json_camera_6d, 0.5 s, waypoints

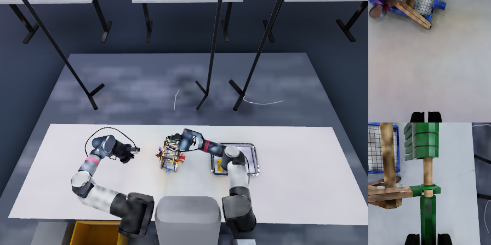R 13 132 1324, 0 14 99, 21 -97 14, 13. L -339 226 1255, 43 48 77, -1 85 -53, 0. Camera 1400, -1 -53 -85
{"right": {"position": [0.013, 0.132, 1.324], "rotation": [-0.977, -0.210, 0.034, 0.213, -0.967, 0.140], "gripper": 0.013}, "left": {"position": [-0.339, 0.226, 1.255], "rotation": [0.901, -0.224, -0.371, -0.005, 0.851, -0.526], "gripper": 0.000}}

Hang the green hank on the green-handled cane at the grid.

{"right": {"position": [0.013, 0.135, 1.328], "rotation": [-0.974, -0.225, 0.003, 0.223, -0.964, 0.142], "gripper": 0.000}, "left": {"position": [-0.339, 0.226, 1.255], "rotation": [0.901, -0.223, -0.371, -0.006, 0.851, -0.525], "gripper": 0.000}}
